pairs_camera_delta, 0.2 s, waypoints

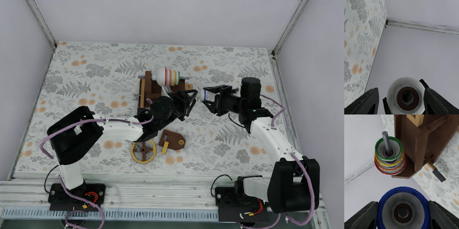R 126 -73 919, -72 -30 62, -3 91 41, 47. L 81 -68 921, 71 -51 49, 6 -65 -76, 44. Camera 956, 3 -49 -87

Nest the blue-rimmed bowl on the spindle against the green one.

R: position x=+0 y=+0 z=-1 rotation rx=+0.2 ry=-0.1 rz=+0.0 grip=-6 | L: position x=-29 y=+15 z=-20 rotation rx=+0.1 ry=+0.8 rz=+0.0 grip=+1
